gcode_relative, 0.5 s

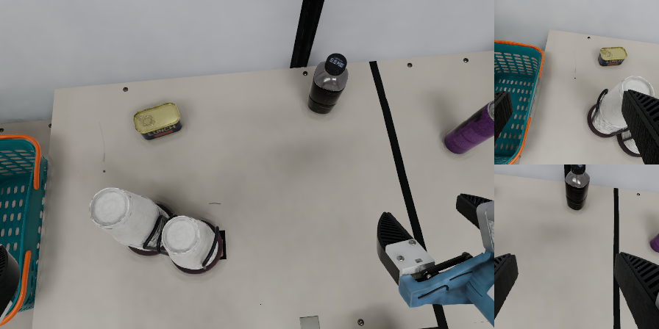R 217 -262 308, 73 7 -68, 11 -99 2, 87. L 213 277 331, 79 -2 -61, 6 -99 11, 96. Camera 166 -40 720, 32 -3 -95, -11 -99 -1

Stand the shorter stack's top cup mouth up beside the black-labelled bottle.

T1 G91 G1 X26.1 Y63.0 Z-11.3 A0.0 B2.2 C12.3 S86.1
T2 G91 G1 X-0.1 Y-0.4 Z0.1 A-18.1 B2.8 C13.5 S95.6
